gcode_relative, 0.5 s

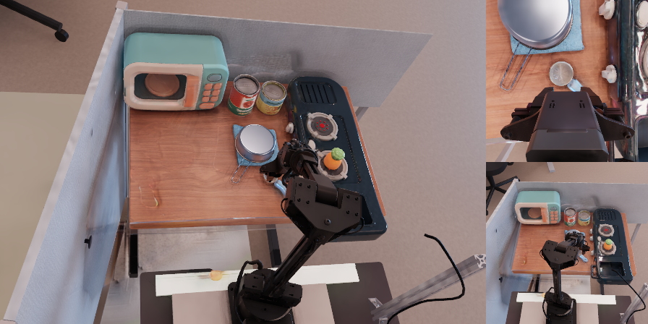R 262 -84 60, 24 -8 -97, -10 -99 6, 35. Camera -197 246 890, 50 -25 -83, -14 -97 21

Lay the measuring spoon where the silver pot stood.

G91 G1 X-4.1 Y-14.6 Z-2.0 A4.6 B25.9 C51.9 S35.6
